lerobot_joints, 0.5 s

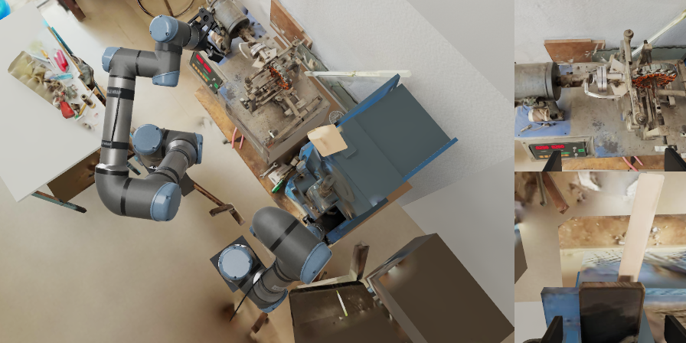R joints -79 -111 -159 18 87 189, 350 -365 -49, 31 0 -95, -1 100 0, 88. L joints -44 -53 -111 -85 70 41, 374 337 423, 49 1 -87, 0 -100 -1, 88. Camera 42 -352 1831, 13 17 -98, 80 -59 0
{"right_j1.pos": -79.2, "right_j2.pos": -110.9, "right_j3.pos": -159.0, "right_j4.pos": 17.8, "right_j5.pos": 86.8, "right_j6.pos": 189.2, "right_grip.pos": 100, "left_j1.pos": -44.4, "left_j2.pos": -52.5, "left_j3.pos": -110.9, "left_j4.pos": -85.1, "left_j5.pos": 69.8, "left_j6.pos": 41.4, "left_grip.pos": 100}

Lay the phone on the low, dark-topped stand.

{"right_j1.pos": -79.1, "right_j2.pos": -120.2, "right_j3.pos": -157.7, "right_j4.pos": 25.7, "right_j5.pos": 86.7, "right_j6.pos": 189.6, "right_grip.pos": 100, "left_j1.pos": -44.4, "left_j2.pos": -52.5, "left_j3.pos": -110.9, "left_j4.pos": -85.1, "left_j5.pos": 69.8, "left_j6.pos": 41.4, "left_grip.pos": 100}
